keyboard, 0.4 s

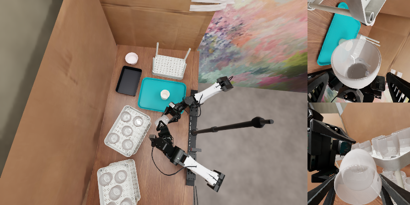R 85 1011 167, -77 -18 -61, -63 35 69, 59. L 62 989 115, -14 52 84, -33 -83 45, 90. Camera 1310, 0 96 27, 100 0 0

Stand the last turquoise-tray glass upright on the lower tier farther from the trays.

R> x18 L> a1 f5 w13 x1
